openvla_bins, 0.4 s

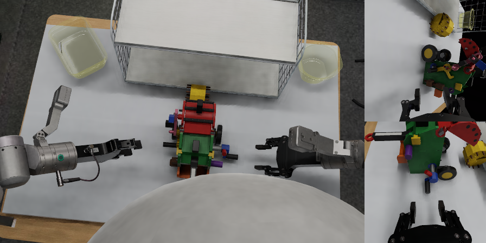R 183 81 984, -83 8 56, 9 -96 27, 39. L -116 59 960, 79 -6 62, 56 -36 -75, 40. Camera 1021, 0 -32 -95

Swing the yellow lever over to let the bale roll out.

done
